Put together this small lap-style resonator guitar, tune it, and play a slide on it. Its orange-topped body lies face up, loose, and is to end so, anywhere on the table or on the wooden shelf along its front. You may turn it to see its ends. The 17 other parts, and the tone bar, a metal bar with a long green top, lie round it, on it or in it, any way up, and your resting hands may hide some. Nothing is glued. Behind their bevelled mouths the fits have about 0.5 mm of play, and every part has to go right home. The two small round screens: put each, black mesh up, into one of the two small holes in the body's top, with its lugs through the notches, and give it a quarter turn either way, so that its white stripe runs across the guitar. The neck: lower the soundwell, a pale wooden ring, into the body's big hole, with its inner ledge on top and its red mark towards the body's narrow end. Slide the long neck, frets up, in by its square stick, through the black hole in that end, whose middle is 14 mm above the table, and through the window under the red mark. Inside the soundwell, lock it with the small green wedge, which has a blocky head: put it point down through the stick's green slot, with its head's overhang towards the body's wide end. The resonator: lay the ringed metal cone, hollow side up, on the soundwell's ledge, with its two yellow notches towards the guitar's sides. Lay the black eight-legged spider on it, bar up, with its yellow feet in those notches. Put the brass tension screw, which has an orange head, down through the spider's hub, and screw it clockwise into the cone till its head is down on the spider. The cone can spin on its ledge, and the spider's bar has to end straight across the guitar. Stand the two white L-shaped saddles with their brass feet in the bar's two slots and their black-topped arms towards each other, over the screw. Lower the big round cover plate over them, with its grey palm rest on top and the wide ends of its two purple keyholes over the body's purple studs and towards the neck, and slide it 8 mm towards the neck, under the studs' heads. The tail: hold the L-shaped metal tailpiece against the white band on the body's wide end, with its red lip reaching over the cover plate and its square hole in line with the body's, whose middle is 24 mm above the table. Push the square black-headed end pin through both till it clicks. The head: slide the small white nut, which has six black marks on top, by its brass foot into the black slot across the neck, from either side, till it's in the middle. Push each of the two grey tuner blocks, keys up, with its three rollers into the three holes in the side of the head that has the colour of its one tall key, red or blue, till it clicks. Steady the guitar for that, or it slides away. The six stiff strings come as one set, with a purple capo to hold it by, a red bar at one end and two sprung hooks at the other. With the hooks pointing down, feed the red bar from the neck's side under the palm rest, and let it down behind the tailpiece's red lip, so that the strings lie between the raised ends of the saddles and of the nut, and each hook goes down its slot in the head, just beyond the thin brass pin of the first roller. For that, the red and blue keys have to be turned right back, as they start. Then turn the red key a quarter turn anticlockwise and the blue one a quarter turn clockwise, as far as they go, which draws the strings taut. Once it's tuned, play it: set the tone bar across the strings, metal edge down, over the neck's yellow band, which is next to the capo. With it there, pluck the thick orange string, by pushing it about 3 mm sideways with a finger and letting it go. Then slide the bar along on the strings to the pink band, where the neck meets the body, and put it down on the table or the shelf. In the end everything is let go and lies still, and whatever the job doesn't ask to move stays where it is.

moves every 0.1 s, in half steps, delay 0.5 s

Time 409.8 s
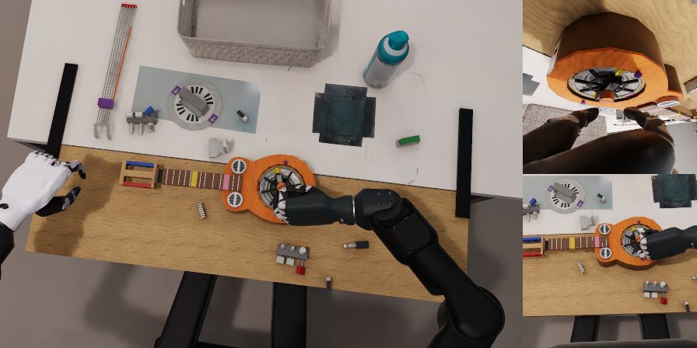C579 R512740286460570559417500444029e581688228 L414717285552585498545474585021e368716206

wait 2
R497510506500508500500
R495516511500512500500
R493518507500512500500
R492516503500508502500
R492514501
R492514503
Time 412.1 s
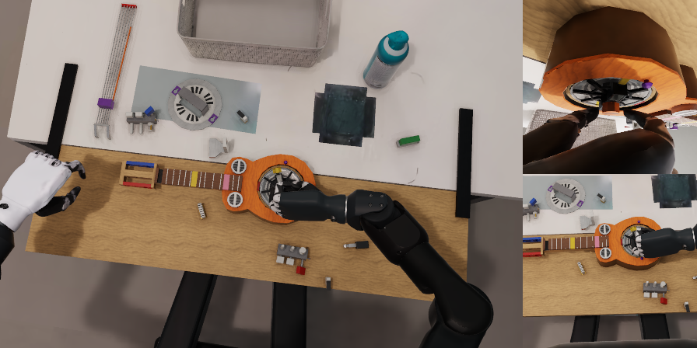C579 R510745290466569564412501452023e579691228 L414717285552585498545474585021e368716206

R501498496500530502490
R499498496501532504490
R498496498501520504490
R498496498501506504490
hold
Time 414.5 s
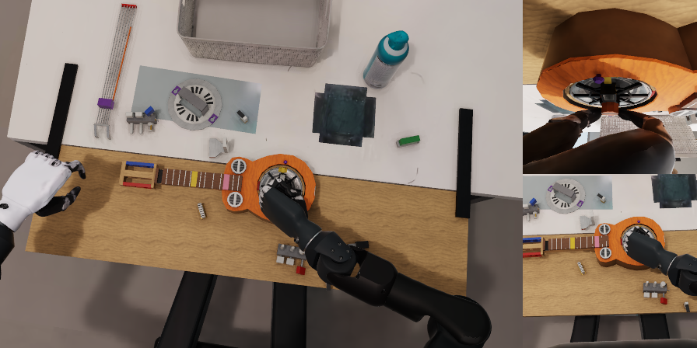C579 R511745290513569571402500518018e581699223 L414717285552585498545474585021e368716206

hold
R502496500
R502492500
R499482496
R499474492
R499458490
R500448488
R501462494
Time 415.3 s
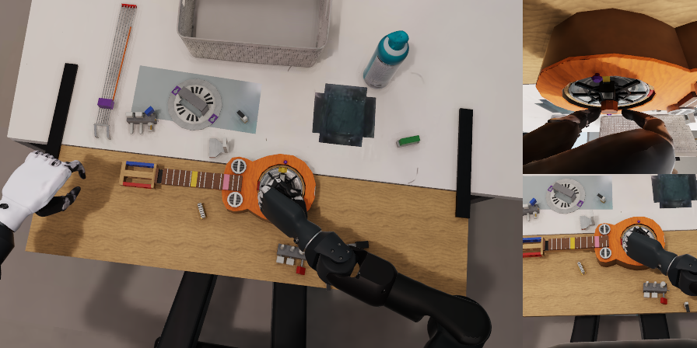C579 R510744290512569571402499517025e581699223 L414717285552585498545474585021e368716206

R502482500
hold
hold
hold
hold
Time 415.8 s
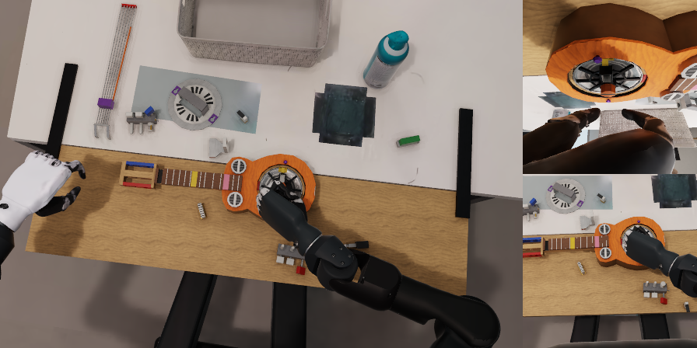C579 R509737287511570571402498517025e583696223 L414717285552585498545474585021e368716206

hold
hold
hold
R512508472504498497496
R523516447508494497500
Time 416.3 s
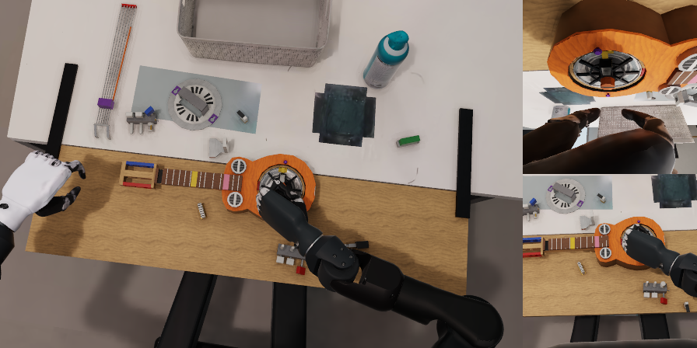C579 R510735287512569571401499517025e584694223 L414717285552585498545474585021e368716206

R526522440506492497500
R532528437504494497500
R532522435506492499500
R533526425506492499500
R527522446
R525524446502496498500
R526518440506492497500e530518434
R531524427506490497500e534520421
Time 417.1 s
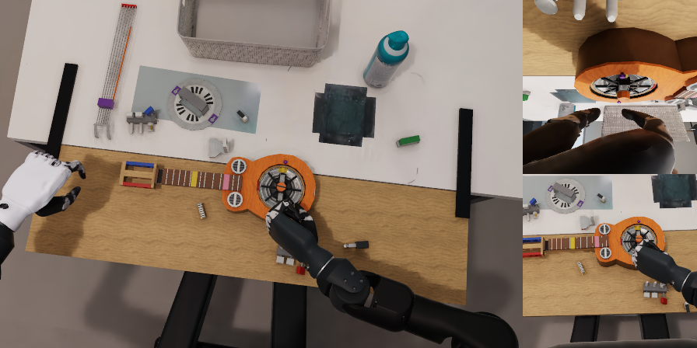C579 R515738275510563577401501512025e590696214 L414717285552585498545474585021e368716206

R529526444
R527526444500496500500
R526518440506492499500
R533526425506492497500
R525522444e517510433
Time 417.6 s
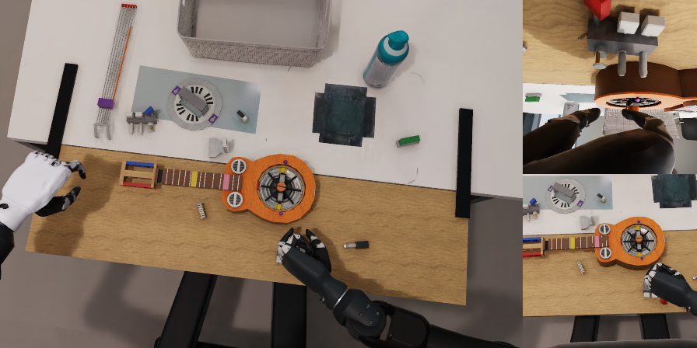C579 R521742263507558581400503506025e597698204 L414717285552585498545474585021e368716206

R523522447500496500500e513512432
R524518449504494499500
R525522446502496498500
R521518457502496498500
R513514464e504506451
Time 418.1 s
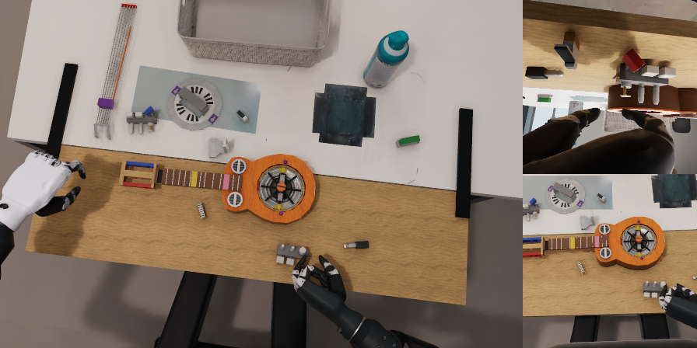C579 R528746250504554584400505502025e603699190 L414717285552585498545474585021e368716206

R511510474502498500500e502512453
R511514478
R508516481500498500500
R506512487
R507508489502496500500e498512468
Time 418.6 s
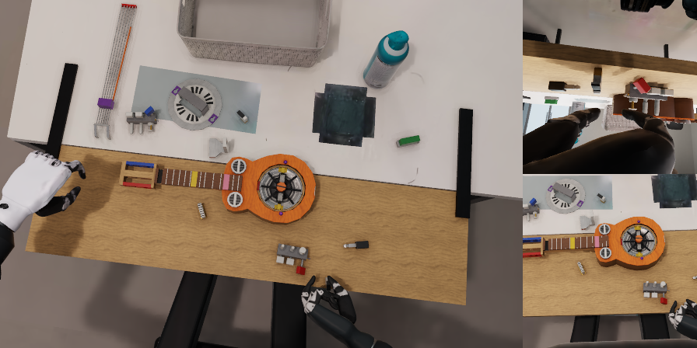C579 R532749240501551586400506498025e605699178 L414717285552585498545474585021e368716206

R507508489e495514464
R508514487502498500500
R502512488
R499504494
R496498499
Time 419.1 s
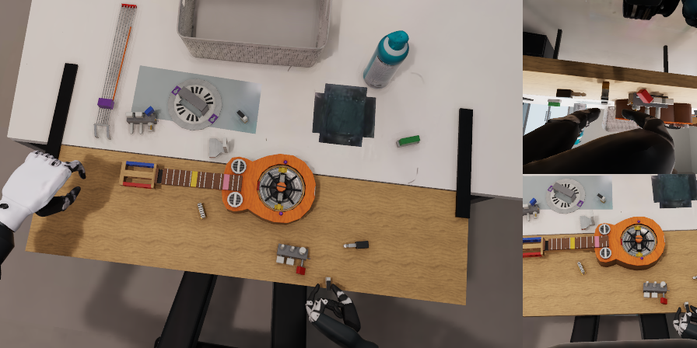C579 R535752237500550587400507497025e605701172 L414717285552585498545474585021e368716206

R496498499
R494496499
R494496499
R496498501
hold
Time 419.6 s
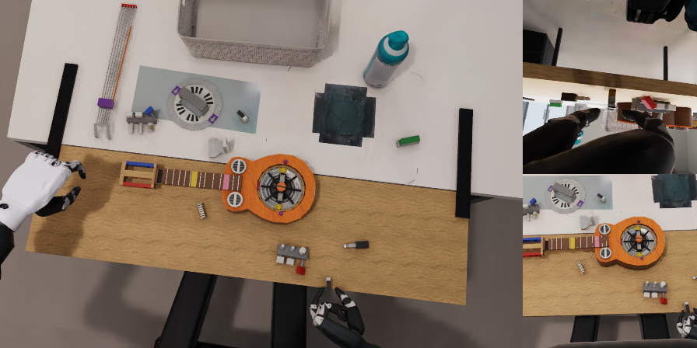C579 R537754235500549587400508496025e605702167 L414717285552585498545474585021e368716206

hold
hold
hold
R499504508498498500500
R498510514498496500500
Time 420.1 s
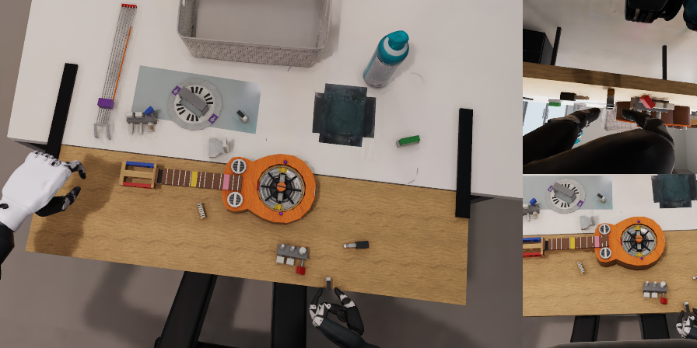C579 R536754235500549587400507495025e605702167 L414717285552585498545474585021e368716206

R498510518500496498500
R498508514500496498500e493518493
R498508514e490522487
R502510512
R501512508
R501510508
R501508508e491518489
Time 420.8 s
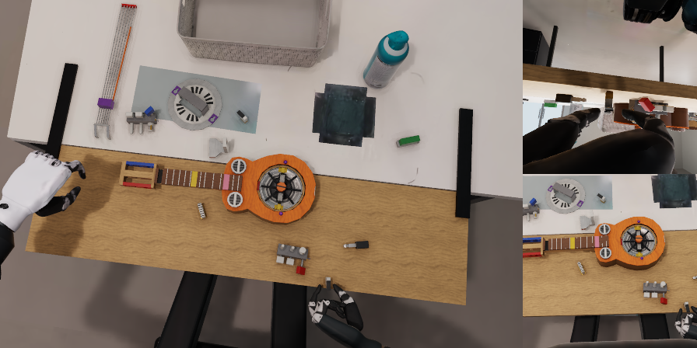C579 R536755237497548587401508492025e604703169 L414717285552585498545474585021e368716206

R499504506e492516487
hold
R499506496
hold
R502502498498500500477
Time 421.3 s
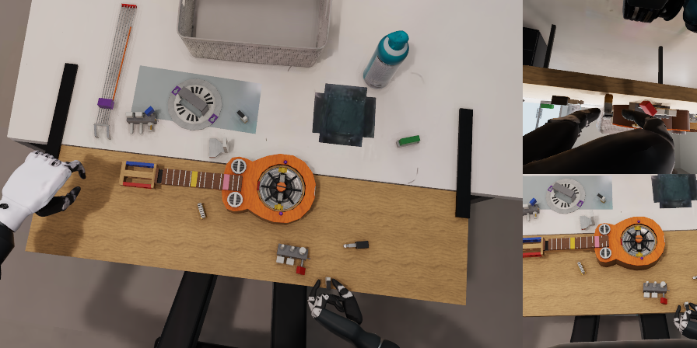C579 R535756240496549587401508491025e603706167 L414717285552585498545474585021e368716206

R502502500498500500477
hold
hold
hold
R500494500
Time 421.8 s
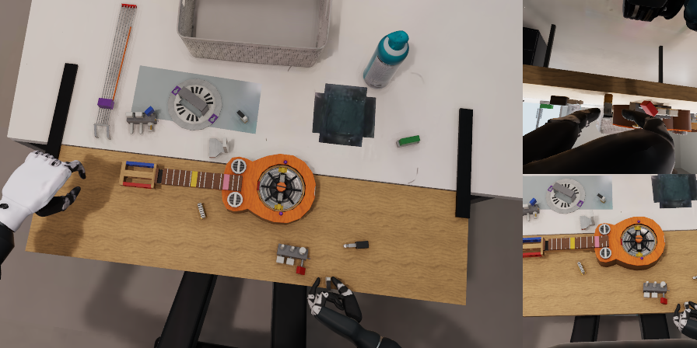C579 R535756240496549587401508492016e602708166 L414717285552585498545474585021e368716206

R500486500
R500466500
R500446502
R503458504e509484491
R504480503e501496490
hold
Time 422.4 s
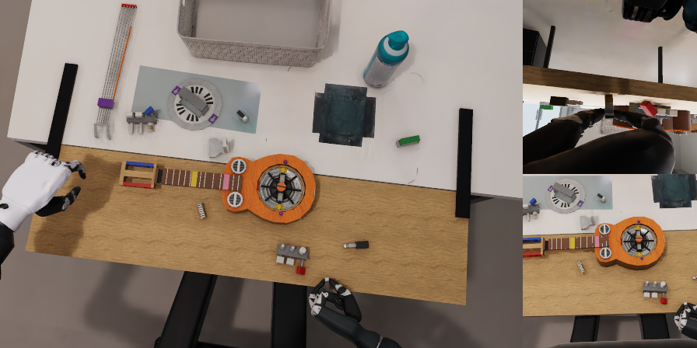C579 R535756240496550587401507491008e602708166 L414717285552585498545474585021e368716206

hold
hold
hold
hold
R490478517
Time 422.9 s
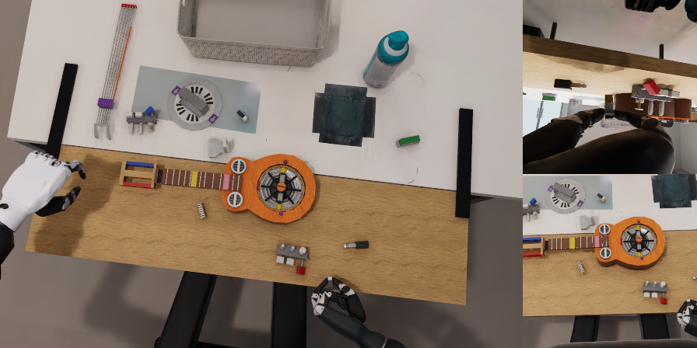C579 R536749241497549587401508492008e604704165 L414717285552585498545474585021e368716206

R482456535502504500497
R474452560504506499497
R467466573504506501497
R465474573506504501497
R465476575506506501497
R466480577504506501497
R465480573504506503497
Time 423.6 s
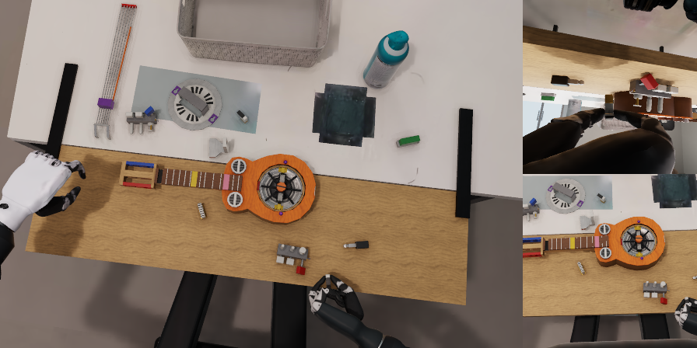C579 R534746243498551586401508493008e603705168 L414717285552585498545474585021e368716206

R463478573504506501497
R463480575504506501497e470504581
R463478573504506501497e472494582
R465478573504506501497
R462478576504504501497
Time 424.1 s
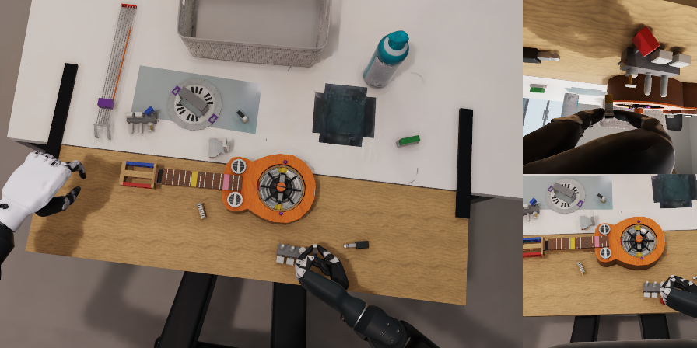C579 R527743259502551586400508498008e599711182 L414717285552585498545474585021e368716206

R463484571504504499497
R466484565504506499497e467484571
R471486556e474476564
R476484550504502499497
R481484541
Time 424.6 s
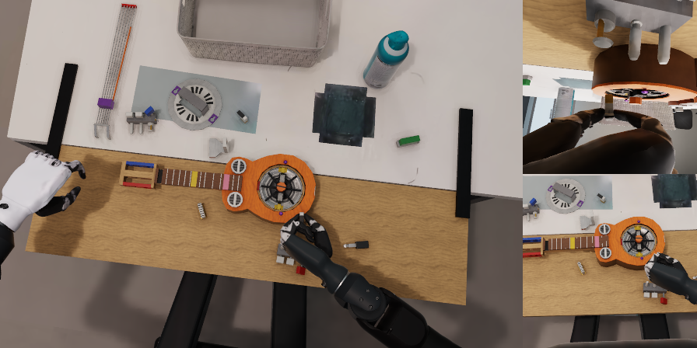C579 R520740275507550586400508503008e592713198 L414717285552585498545474585021e368716206

R482490531502504502497
R488494518e491480527
R492500513e493478525
R494500515
R498502518
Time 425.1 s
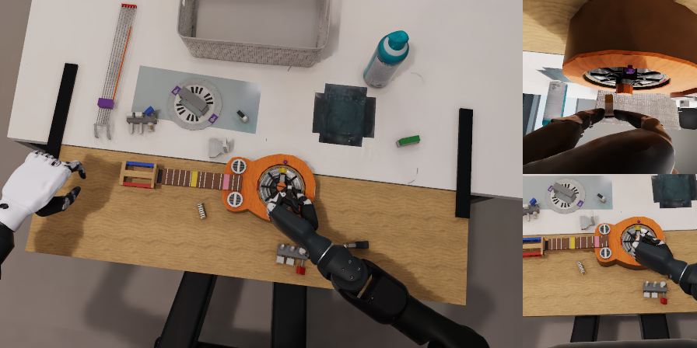C579 R514738288510549587401508507008e585711210 L414717285552585498545474585021e368716206

R496504517
R490506513
R489506511
R493504507
R496502503e497492508
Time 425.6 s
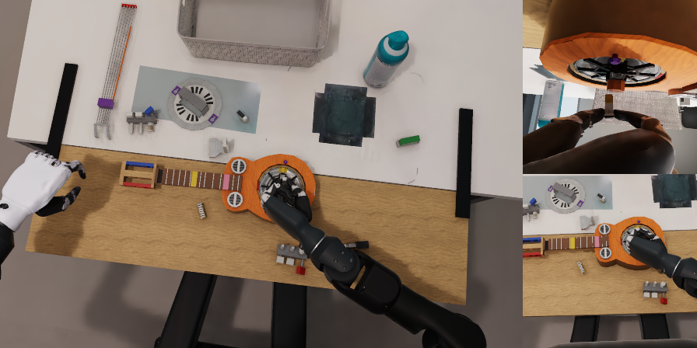C579 R512739293512549587401508509008e582709215 L414717285552585498545474585021e368716206

Re499492508
hold
R498496502
hold
hold
